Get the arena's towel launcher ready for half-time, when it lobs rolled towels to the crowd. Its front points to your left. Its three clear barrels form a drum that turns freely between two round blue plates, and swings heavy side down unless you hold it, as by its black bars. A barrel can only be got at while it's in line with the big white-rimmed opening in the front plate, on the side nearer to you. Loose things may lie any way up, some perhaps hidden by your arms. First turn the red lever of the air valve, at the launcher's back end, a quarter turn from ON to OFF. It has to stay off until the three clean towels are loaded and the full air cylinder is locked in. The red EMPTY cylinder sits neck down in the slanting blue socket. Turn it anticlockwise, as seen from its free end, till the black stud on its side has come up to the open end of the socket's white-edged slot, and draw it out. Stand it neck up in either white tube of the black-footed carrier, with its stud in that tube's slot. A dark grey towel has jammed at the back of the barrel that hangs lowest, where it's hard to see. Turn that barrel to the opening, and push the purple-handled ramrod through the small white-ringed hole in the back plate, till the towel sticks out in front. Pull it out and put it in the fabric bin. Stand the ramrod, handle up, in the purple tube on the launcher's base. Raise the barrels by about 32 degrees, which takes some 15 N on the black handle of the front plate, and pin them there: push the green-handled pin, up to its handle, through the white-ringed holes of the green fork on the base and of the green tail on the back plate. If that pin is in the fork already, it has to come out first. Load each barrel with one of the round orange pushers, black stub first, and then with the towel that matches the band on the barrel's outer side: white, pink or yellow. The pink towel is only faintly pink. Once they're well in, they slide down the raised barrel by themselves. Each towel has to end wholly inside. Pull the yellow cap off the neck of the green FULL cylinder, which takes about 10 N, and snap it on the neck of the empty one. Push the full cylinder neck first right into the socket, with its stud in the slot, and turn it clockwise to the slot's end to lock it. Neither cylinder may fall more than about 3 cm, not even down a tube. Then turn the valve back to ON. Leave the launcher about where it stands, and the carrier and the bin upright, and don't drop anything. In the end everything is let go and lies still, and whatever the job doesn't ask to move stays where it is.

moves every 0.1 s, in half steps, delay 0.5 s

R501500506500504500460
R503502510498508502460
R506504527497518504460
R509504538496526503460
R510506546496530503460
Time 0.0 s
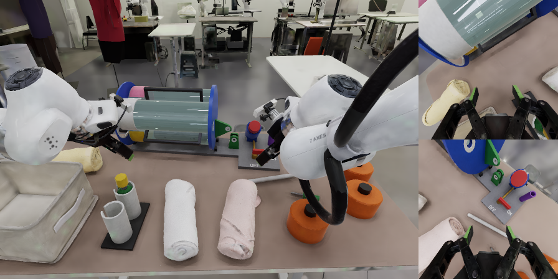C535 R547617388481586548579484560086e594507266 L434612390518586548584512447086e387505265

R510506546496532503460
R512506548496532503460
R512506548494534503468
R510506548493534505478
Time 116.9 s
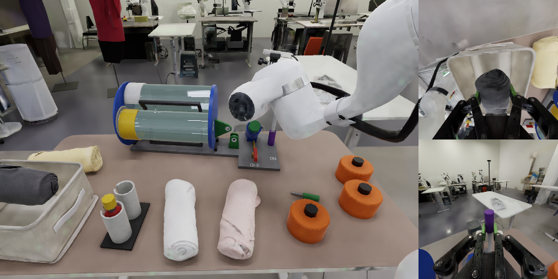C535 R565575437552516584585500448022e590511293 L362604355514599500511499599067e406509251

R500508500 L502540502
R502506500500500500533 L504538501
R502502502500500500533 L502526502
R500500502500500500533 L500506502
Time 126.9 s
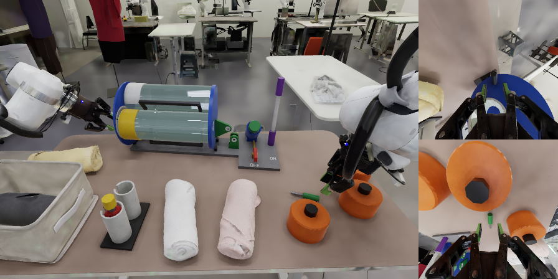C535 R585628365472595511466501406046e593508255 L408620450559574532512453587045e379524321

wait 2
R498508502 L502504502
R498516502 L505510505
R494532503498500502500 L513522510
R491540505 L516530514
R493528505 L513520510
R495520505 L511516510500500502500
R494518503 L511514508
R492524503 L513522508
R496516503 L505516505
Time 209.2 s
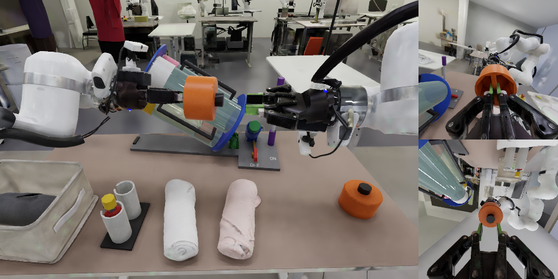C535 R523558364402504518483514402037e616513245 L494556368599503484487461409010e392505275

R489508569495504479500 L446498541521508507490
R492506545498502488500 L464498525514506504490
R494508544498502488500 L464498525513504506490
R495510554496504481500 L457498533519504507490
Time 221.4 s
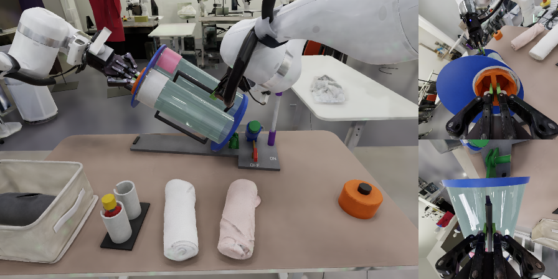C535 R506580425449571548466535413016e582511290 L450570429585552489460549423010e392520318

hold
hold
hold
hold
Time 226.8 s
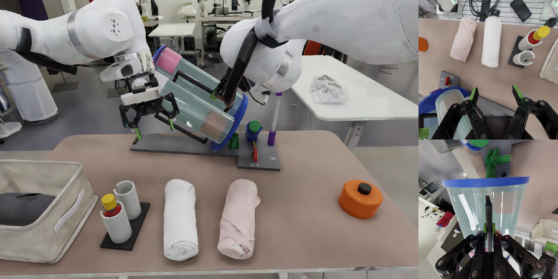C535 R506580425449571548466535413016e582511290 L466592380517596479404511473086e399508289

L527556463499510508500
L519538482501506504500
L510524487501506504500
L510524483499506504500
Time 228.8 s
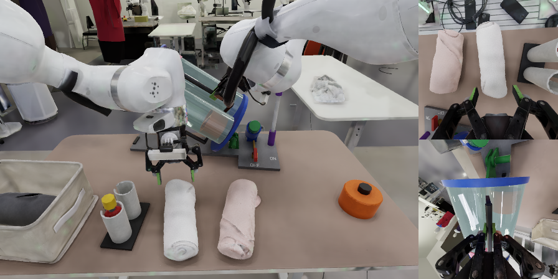C535 R506580425449571548466535413016e582511290 L479619361503597474400500491086e405510292

hold
hold
hold
L502510498498502500500
L504518497
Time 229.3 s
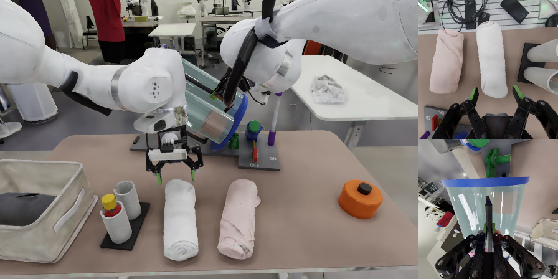C535 R506580425449571548466535413016e582511290 L479619361502597475400500491086e405510292

L507532491
L508542487
L506546485
L504540488
L501528492
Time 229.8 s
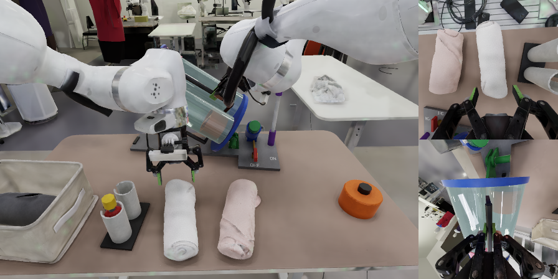C535 R506580425449571548466535413016e582511290 L479620361502597474400500492086e406510292

L501522492
L503520492
L503518494
L503516496
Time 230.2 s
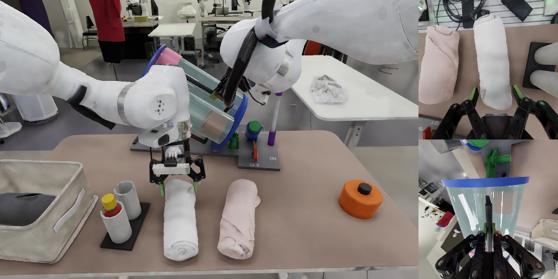C535 R506580425449571548466535413016e582511290 L480628359502597474400500492086e408511294

L503514496
L503508496
L501508494
L501510494
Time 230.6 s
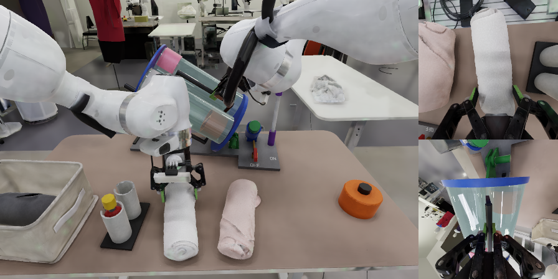C535 R506580425449571548466535413016e582511290 L480633358502597474400500492086e409512295

L501510496
L502504498500500500460
L500500498500500500460
L500500498500500500460
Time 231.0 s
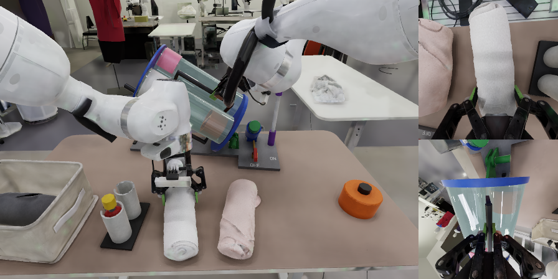C535 R506580425449571548466535413016e582511290 L480635357502597474400500492086e409512296

L498500498500500500460
L498500498498500500460
L498500498498500500460
L498502498500500500460
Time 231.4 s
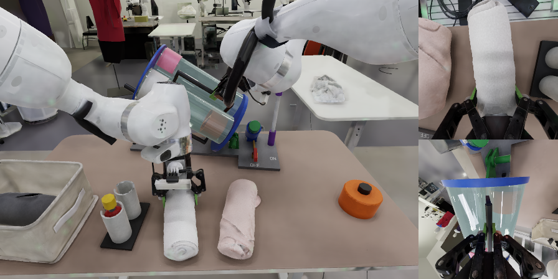C535 R506580425449571548466535413016e582511290 L480637357502597474400500492079e409512297

hold
hold
hold
hold
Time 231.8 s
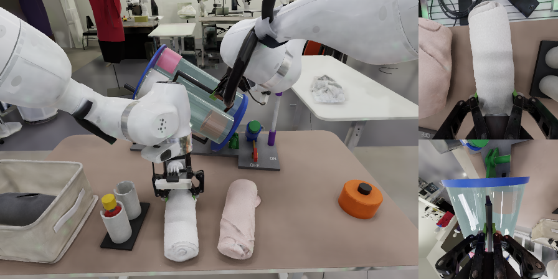C535 R506580425449571548466535413016e582511290 L480637357502597474400500492070e409512296

hold
hold
hold
hold
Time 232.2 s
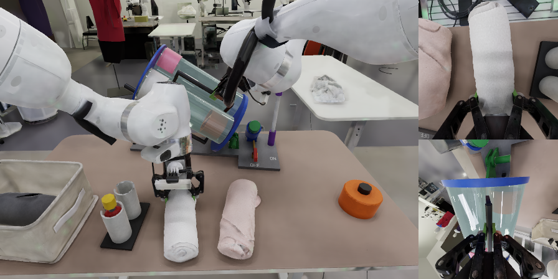C535 R506580425449571548466535413016e582511290 L480637356502597474400500492070e409512296

L500490500
L500482500
L500458500
L502438500
L502408502
L500398502
L486396512502496500490
L477402523506490499490
L454416542515482496490
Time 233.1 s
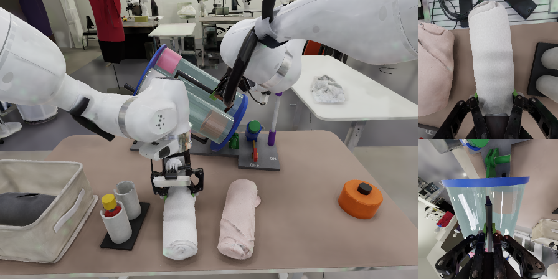C535 R506580425449571548466535413016e582511290 L480632356502597474400500492070e408511294

L438428554521478497490
L427438561523476495490
L431438561523474495490
L431438563525474495490
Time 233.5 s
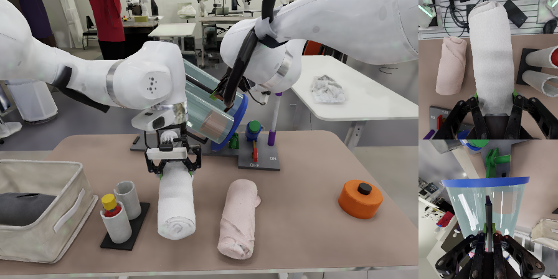C535 R506580425449571548466535413016e582511290 L478612358503597476401501490070e403508287

L429436563525474495490
L429438563525474495490
L429438563525476495490
L431436563525474495490
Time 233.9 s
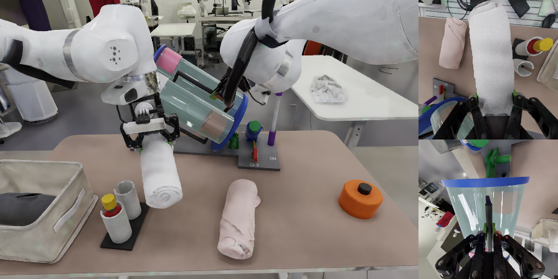C535 R506580425449571548466535413016e582511290 L465597370509599492404507474070e395506277

L429436563523474495490
L429436563523474495490
L431436565525474495490
L431434565525474495490
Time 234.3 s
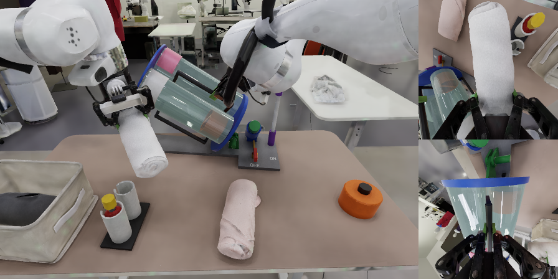C535 R506580425449571548466535413016e582511290 L450584384512598512411516458070e389505269

L429434563525474495490
L429434565525474495490
L429434565525474495490
L429434565523474495490
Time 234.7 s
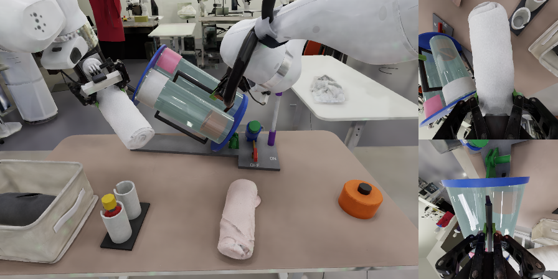C535 R506580425449571548466535413016e582511290 L434571398512594531421529445070e387505264

L428434567523474495490
L439440566523474497490
L445444565523476497490
L480466558516484498490
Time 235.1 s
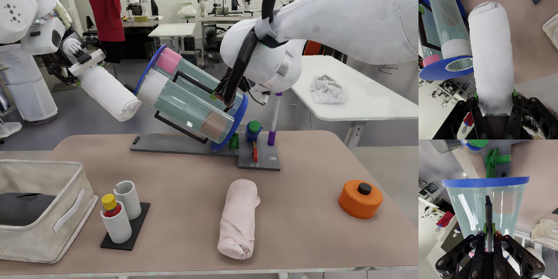C535 R506580425449571548466535413016e582511290 L418558411508586550434542438070e386505263

L505486549510490497490
L516496530504494499490
L511496520
L512498514
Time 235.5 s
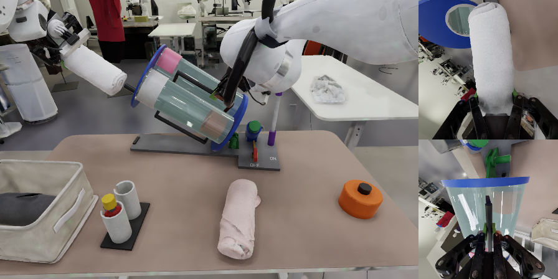C535 R506580425449571548466535413016e582511290 L404546425500576564448555435070e388505266

L520504515
L516502516
L510496513
L509496509
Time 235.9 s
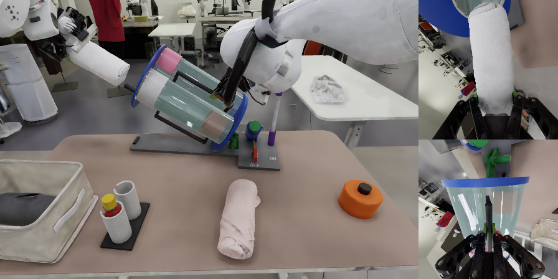C535 R506580425449571548466535413016e582511290 L404545433497572569453560435070e389505272

L509498511
L511498512
L513496512
L507494507
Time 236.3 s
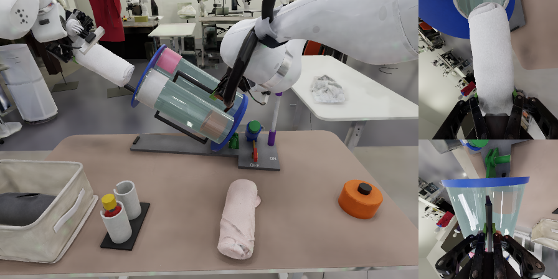C535 R506580425449571548466535413016e582511290 L407546435496573569453559435070e390505274

L501492504
L499492504
L499492504
L499492504
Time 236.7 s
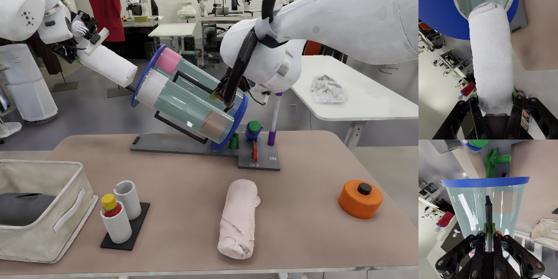C535 R506580425449571548466535413016e582511290 L409548437496573569453559435070e390505276

L499492504
L502496502
hold
hold
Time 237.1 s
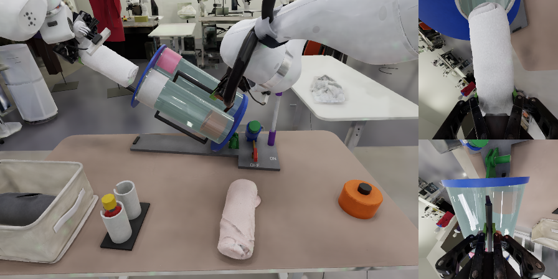C535 R506580425449571548466535413016e582511290 L409548437496573569453559435070e391505277

hold
hold
hold
hold
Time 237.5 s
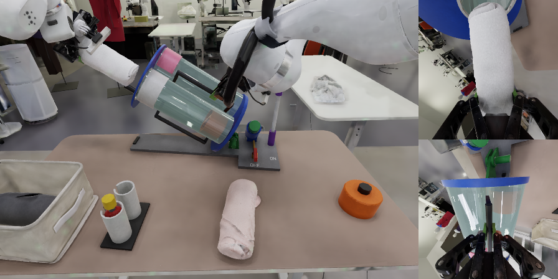C535 R506580425449571548466535413016e582511290 L409547437496572569453560435070e391505277

hold
L502502498
L506504497
L515510492
L522514489
L528516490
L530516490
L533518492
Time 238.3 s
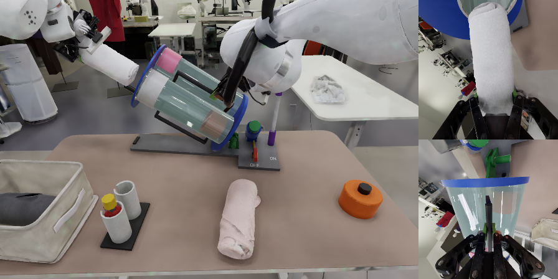C535 R506580425449571548466535413016e582511290 L410547437496572569453560435070e391505277

L533520494
L537524495
L541526495
L547530492
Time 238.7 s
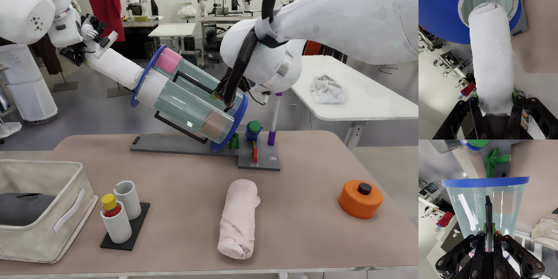C535 R506580425449571548466535413016e582511290 L414550436496572569453559435070e391505277

L551530493
L549532493
L543528496
L531520496
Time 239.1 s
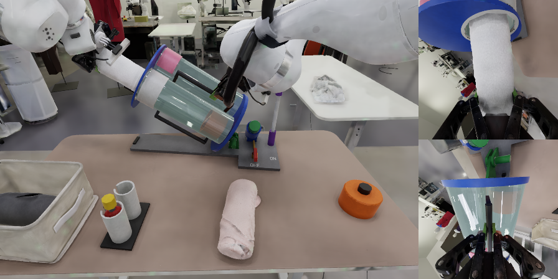C535 R506580425449571548466535413016e582511290 L422554434496573569453559435070e392505277

L527514498
L523512497
L521512497
L514510498
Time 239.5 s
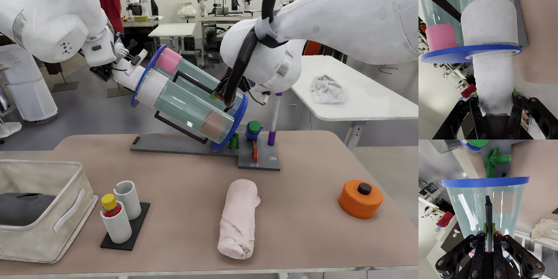C535 R506580425449571548466535413016e582511290 L433561433496573569453559435070e394506279

L512508498
L510506499
L512508498
L512508498
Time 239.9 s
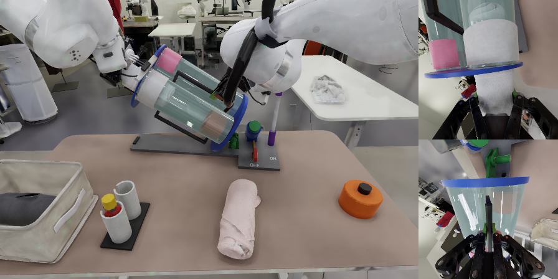C535 R506580425449571548466535413016e582511290 L438564432496572569453560435070e395506280

L512506500
L506504501
hold
hold
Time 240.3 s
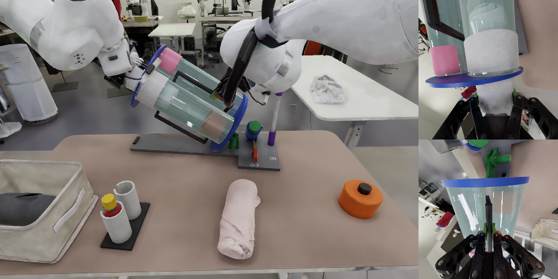C535 R506580425449571548466535413016e582511290 L440566432496572569453560435070e395506281

hold
hold
L500500500502500500516
L500500500502500500516
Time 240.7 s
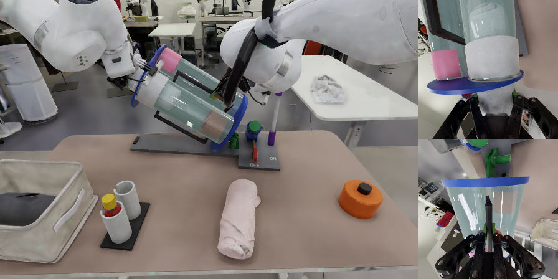C535 R506580425449571548466535413016e582511290 L442567431496572569453560435070e396506282

L500500498500500500516
L500500498500500500511
hold
hold
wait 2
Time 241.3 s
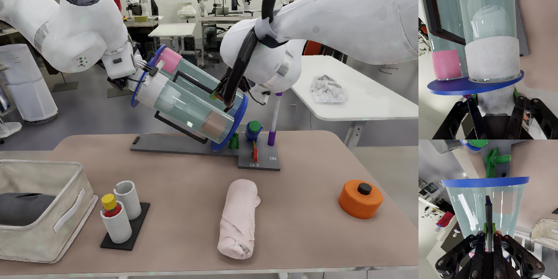C535 R506580425449571548466535413016e582511290 L442567432496572570453560435080e396506282

hold
hold
hold
hold
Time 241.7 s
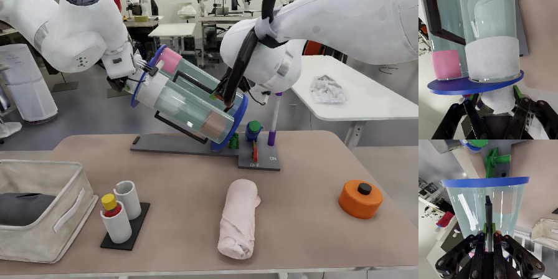C535 R506580425449572548466535413016e582511290 L442567431496572570453560435086e395506282

L496494497
L495488493
L486474484
L481466477
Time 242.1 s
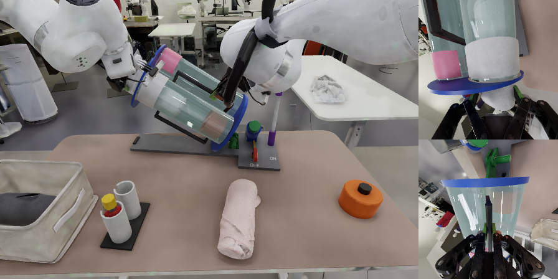C535 R506580425449572548466535413016e582511290 L442567431496572570453560435086e395506282

L474452468
L475446464
L473440462
L473442462
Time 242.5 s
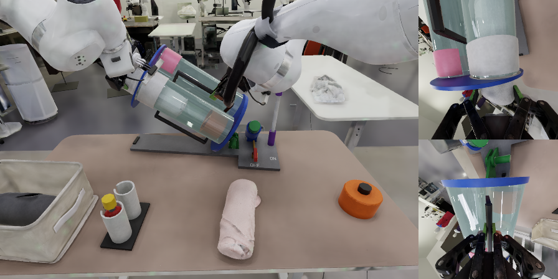C535 R506580425449572548466535413016e582511290 L441565431496571570453560435086e395506280

L480460471
L488478482
L499496494
hold
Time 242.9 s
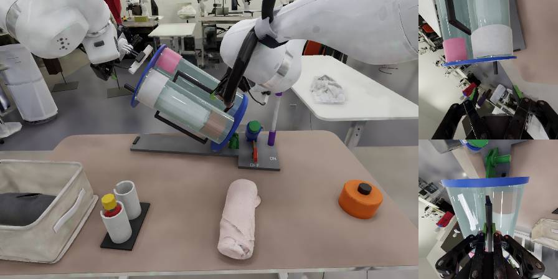C535 R506580425449572548466535413016e582511290 L436554424495571570453561436086e393505271

hold
hold
hold
R500500502500500500514
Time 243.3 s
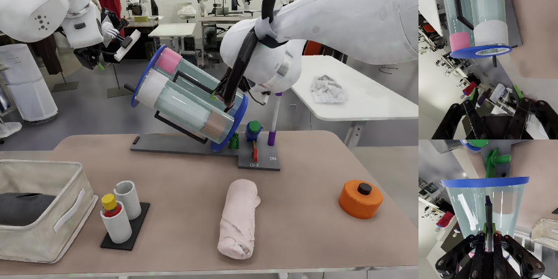C535 R506580425449572548466535413016e582511290 L432546419495571570453560435086e391505264

R500500502500500500507
R500500502500500500507
R505492509
R505492507
R503496504
hold
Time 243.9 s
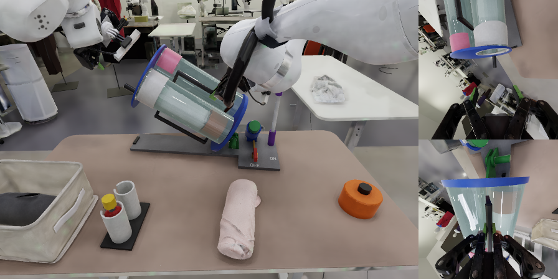C535 R505581424449572547466534412019e582511290 L432546419496572570453560435086e391505264

hold
hold
hold
R497504494
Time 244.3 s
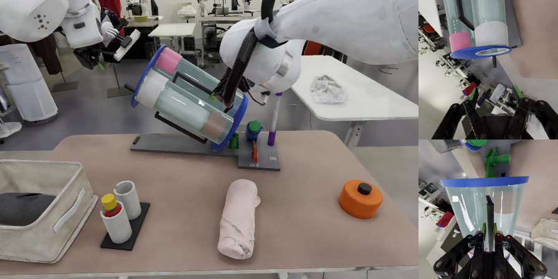C535 R506581425449572548466534412022e582511290 L432546419496572570453560435086e391505264

R493508489502502498500
R485520474508504499500
R479528463512508498500
R470540456514510498500
R467548459514510498500
R471546474514508498500
R476540485512508498500
R479530491508506499500
R483524492508506499500
